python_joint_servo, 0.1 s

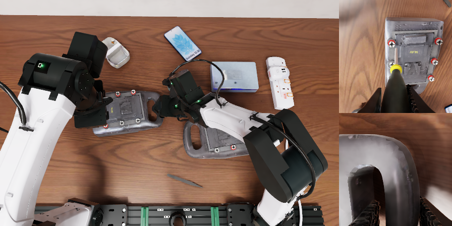R joints 35 113 62 -6 -22 37, 342 55 42, 22 59 -78, 14 -81 -57, 33. L joints -14 85 86 -86 -5 -111, 259 206 232, 11 7 -99, 98 15 12, 20. Camera 64 34 792, 33 -1 -94, 0 -100 1
right.servo_j([0.609, 1.970, 1.085, -0.101, -0.376, 0.638])
right.gripper.move(0.033)
left.servo_j([-0.247, 1.477, 1.496, -1.493, -0.085, -1.942])
left.gripper.move(0.020)

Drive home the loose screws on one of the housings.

right.gripper.move(0.000)
left.servo_j([-0.249, 1.462, 1.464, -1.488, -0.085, -1.979])
left.gripper.move(0.000)
